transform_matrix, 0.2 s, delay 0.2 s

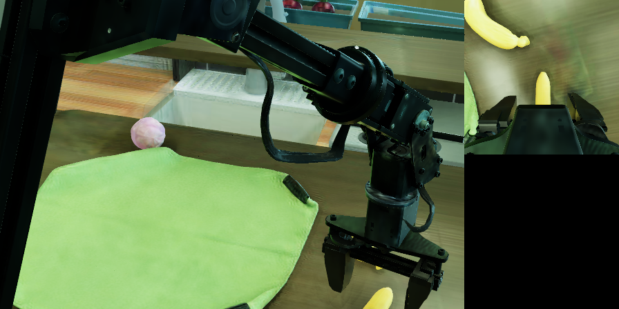R 300 -166 29, 0 0 -100, -21 -98 0, 56. Camera -151 -199 404, 82 29 -49, 34 -94 0
matrix: 0.978 -0.207 -0.002 0.300 -0.207 -0.978 -0.004 -0.166 -0.001 0.004 -1.000 0.029; gripper: 0.056

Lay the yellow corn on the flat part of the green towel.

matrix: 0.977 -0.212 -0.004 0.298 -0.212 -0.977 0.000 -0.166 -0.004 0.001 -1.000 0.017
